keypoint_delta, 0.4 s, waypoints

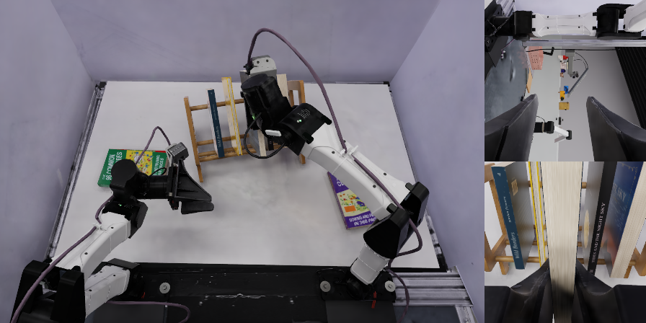R 35 648 532, -19 51 84, 98 -1 22, 15. L -78 703 312, 100 0 2, 0 -100 0, 49. Camera 953, 0 86 51, 100 0 0

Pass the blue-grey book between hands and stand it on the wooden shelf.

R492526544516489510487489503 L500500500500495500500504500
